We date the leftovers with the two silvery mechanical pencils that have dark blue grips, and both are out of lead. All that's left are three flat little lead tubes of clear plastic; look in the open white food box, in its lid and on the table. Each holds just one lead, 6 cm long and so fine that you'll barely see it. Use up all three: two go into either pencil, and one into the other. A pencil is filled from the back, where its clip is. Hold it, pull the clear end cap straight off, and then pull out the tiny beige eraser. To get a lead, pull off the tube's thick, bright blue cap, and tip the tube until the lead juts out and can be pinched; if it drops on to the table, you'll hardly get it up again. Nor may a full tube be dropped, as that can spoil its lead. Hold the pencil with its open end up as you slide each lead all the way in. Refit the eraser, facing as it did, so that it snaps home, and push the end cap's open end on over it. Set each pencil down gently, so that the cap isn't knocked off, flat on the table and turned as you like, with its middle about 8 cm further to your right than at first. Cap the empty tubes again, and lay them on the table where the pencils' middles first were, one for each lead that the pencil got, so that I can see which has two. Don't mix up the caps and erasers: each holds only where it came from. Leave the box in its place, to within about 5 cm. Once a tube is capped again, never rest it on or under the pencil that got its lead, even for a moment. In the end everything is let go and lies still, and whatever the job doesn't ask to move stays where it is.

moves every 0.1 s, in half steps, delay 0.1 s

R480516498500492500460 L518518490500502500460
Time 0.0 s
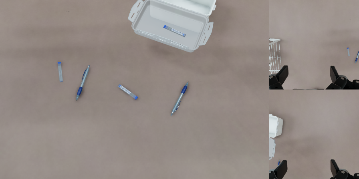C565 R630588381500600501598500481088e635535263 L373588389499600494600500495088e371537275

R460532499500484500460 L536534480500502500460
R439548499500474500460 L554552471502504499460
R428556498500468500460 L567560459503504500460
R425560498500466500463 L572562449504502499471
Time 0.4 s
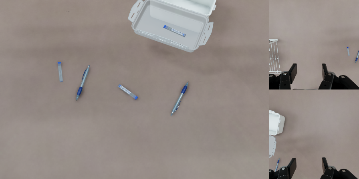C565 R625592381500600501599500488052e634535263 L377594388499600493600500493051e372537274

R448542500501476502472 L554540452504500499483
R449542498501476502483 L553538451
R448544500501474502500 L553540451504500499500
R436550499501468502500 L561550451
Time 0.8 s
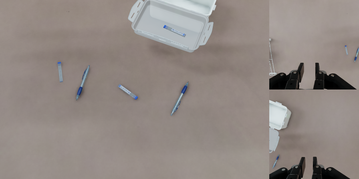C565 R616600381500600500600500501020e633535263 L385602383499600493600501491028e373535269

R446540498501474502500 L551540458
R442544499501474502500 L553544458506500498500
R440546501501472502500 L555544456506500498500
R433552501501470502500 L562550453506500498500
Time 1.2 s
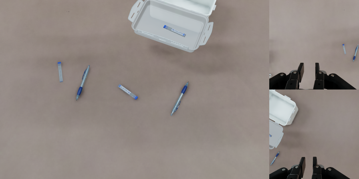C565 R607607380500600500599500515020e632535264 L393610379498600493599501490028e375534265

R448540500501476502500 L551538458
R446544501500474500500 L552540456
R443544501500472500500 L555542456506500498500
R436550502501468502500 L561550454506500498500
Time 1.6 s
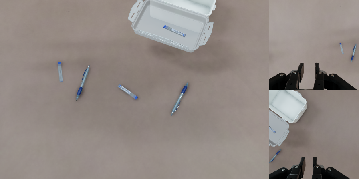C565 R598614380500600500596500527020e630536265 L400617375498600494599501488028e376533262

R450540503501476502500 L549536459
R447544503500474500500 L551538458
R444546502502472499500 L553540458506500498500
R436552504502468499500 L561548454506500498500
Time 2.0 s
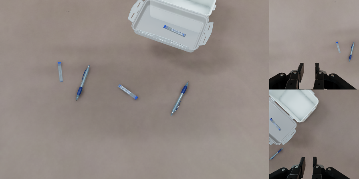C565 R590620380499600500593501538020e629536268 L407624370498600494599501487028e377533260

R450542503502476499500 L547536460
R450544503502474499500 L549538459
R450546506503472497500 L552538459506500498500
R443550506503468497500 L559546455
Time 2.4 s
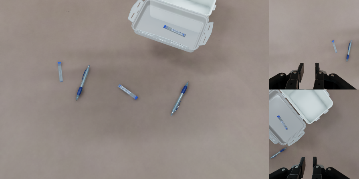C565 R580628379498600499586502551020e627538271 L416633366498600495599501485028e378533259

R455540506505474496500 L549534462
R451544507502472496500 L550538460503500497500
R450546508503470497500 L552540462
R440550509503468497500 L560548460503500497500
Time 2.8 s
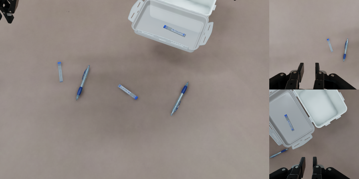C565 R572635378498600499579502561020e625540275 L423640361498600496599501484028e379533259

R452538511503474497500 L550540469
R449542511502474496500 L554544468503500497500
R443542514503472497500 L558550470503500497500
R433546517503468497500 L565560466503502497500
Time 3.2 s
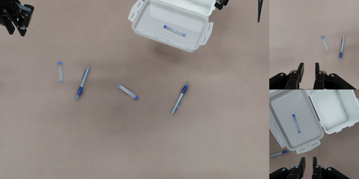C565 R564642377498600498570502571020e622542279 L430646356499600497598501482028e381533259

R446536517503474497500 L553548473
R446540519503474497500 L555550472
R446542519503474497500 L555552475503500500500
R441550520503470497500 L562558471504502499500
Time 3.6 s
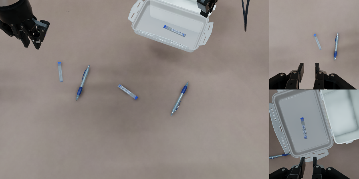C565 R555649377499600498561502579020e620545284 L439654351500600497598500481028e382534261

R451538520503476497500 L549548477
R461542519502482499500 L550552476
R474544519503488500500 L550554476
R481550521504488499500 L559560474504502502500
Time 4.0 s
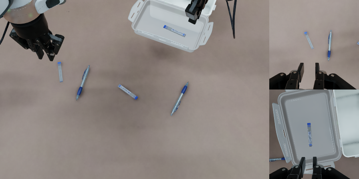C565 R549656377499600498553502585020e617548288 L446661346501600497598499480028e384535265

R487538519504490499500 L547548479
R492540515503492497500 L552552477
R493542514503494497500 L552556477504502502500
R496546514 L558562475506502500500
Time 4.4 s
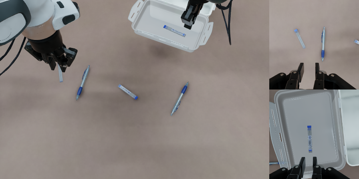C565 R547663378499600498550502586020e616551292 L453669342500600498598500478028e387537270

R497536513 L552570477
R499522511 L541572484
R501508510 L529566491
R502498512 L517552499
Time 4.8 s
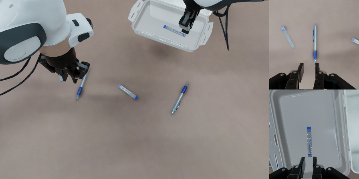C565 R546669378499600498550503587020e615553294 L460679338500600499597500477028e390540276

R502494512 L509542505
R502494509 L508532509
R501494507 L506526510
R501496504 L508522509
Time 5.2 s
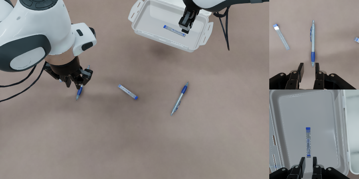C565 R547669379500600499548501588020e615553294 L461686337500600498597500477028e392543281

R501496504 L508520509
L508520509
L508522509
L508520509
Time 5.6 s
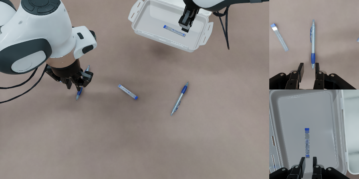C565 R546669379500600500548500588020e614553294 L461688337500600498597500477028e392544283

L508514509
L511508509
L509504511
L509500511
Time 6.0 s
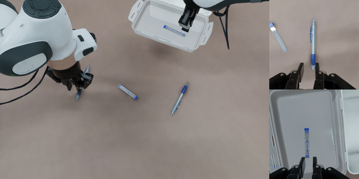C565 R547669380500600500549500587020e614553294 L461690337500600498597500477028e393545284

L508500509
L507502505
L503502503
hold
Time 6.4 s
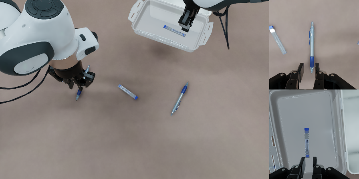C565 R547669380500600500549500587020e614553294 L462690338500600500597500478028e394545284

hold
hold
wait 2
R487510500 L504510515500502500500
R474520501 L509520526
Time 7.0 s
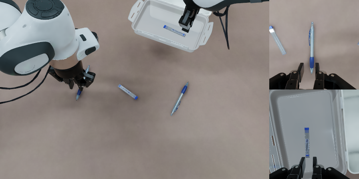C565 R547669379500600500549500587020e614553294 L462691338500600500597500478028e394545285

R474522501 L509522526
R477528504 L512526527
R484530509 L514526522
R489530512 L514524522500502500500
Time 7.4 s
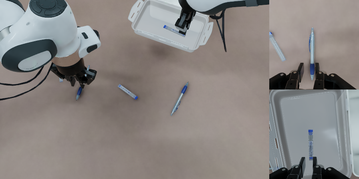C565 R544670378501600500549500587020e613554295 L462693342500600500597500477028e395548288

R490528513 L514520520
R490526513 L510518512
R489524515 L506516508
R488522513 L505512503
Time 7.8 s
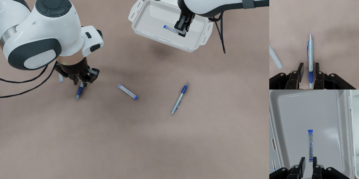C565 R545673378502600499549500587020e613555296 L464696345500600500597500476028e396550291

R488522513 L503510500
R488520513 L503506500
R489518512 L501504502
R489516512
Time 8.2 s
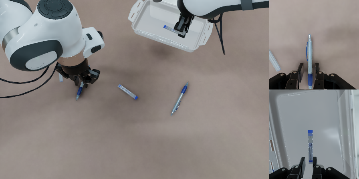C565 R544674378502600499549500587020e613555296 L464698345500600500597500476028e397551292

R489514512 L501502502
R489514512 L503502500
R489512512 L503504500
R491512511 L502504499
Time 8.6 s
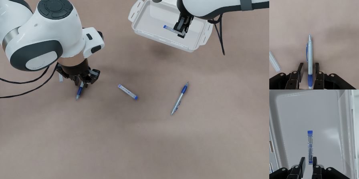C565 R544674378501600499549500587020e612556297 L464698345500600500597500476028e397552293

R494510508 L500504500
R497504505 L500504500
L500504500
L500504500
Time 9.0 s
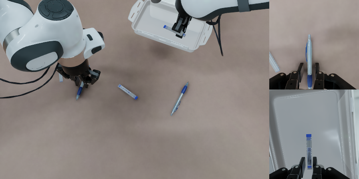C565 R543676379500600500549500587020e612557298 L464699345500600500597500476028e397552293

R502496499
R502498499 L500504500
R502498496
R502498496 L500504500
R503498497
R503498497 L500504500
R503498497 L500504500
R503498497 L500504500
R503498497
R503498497 L500504500
R503498497 L500504500
R503498497 L500504500
R503498497 L500504500
R503498497 L500504500
R503498497 L500504500
R503498497 L500504500
R503498497 L500504500
R503498497 L500504500
R503498497
R503498497 L500504500
L500504500
L500504500
L500504500
L500504500
L500504500
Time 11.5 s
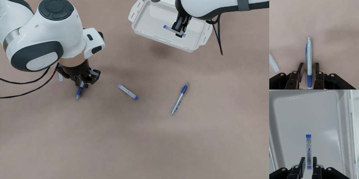C565 R543676379500600500549500587020e612557298 L464699345500600501597500476028e397552293

L500504500
R502504499 L500500500
R500504500 L500496500
R500504500 L500496500497500500481
L500496500497500500481
L499496498497500500483
L497496497
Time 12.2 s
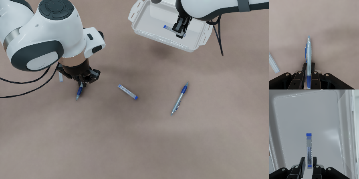C565 R543676379501600499549500587020e612557298 L465699345500600501597500476011e397552293

R497502503 L496496495
R497502503 L496496495
R497502503 L496496495
R497502503 L496496495
R497502503 L496496495
R497502503 L497496497
L499496496
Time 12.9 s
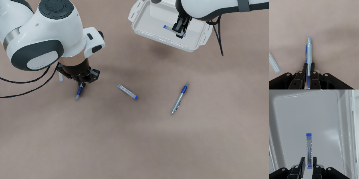C565 R543676379500600500549500587020e612557298 L464699345500600500597500477010e397552293

L500496497500502500495
L502496499502502499495
L503496500
L503496500
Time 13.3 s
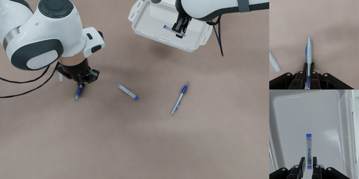C565 R543676379500600500549500587020e612557298 L464699345499600499597500476009e397552293

hold
hold
hold
hold
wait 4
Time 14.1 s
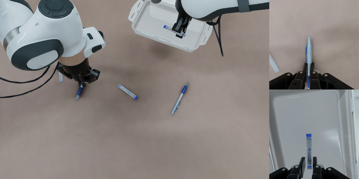C565 R543676379500600500549500587020e612557298 L465698345500600499597500476009e397552293

L496498498
L496498498
L496498498
L496498498
L496498498
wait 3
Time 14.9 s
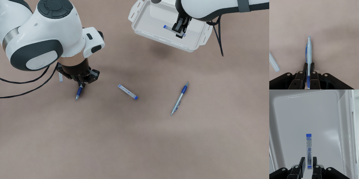C565 R543676379500600500549500587020e612557298 L464698345500600500597500476009e397552293

hold
R498502501
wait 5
R498500501500500500494
R498500501500500500494
R498500501500500500490
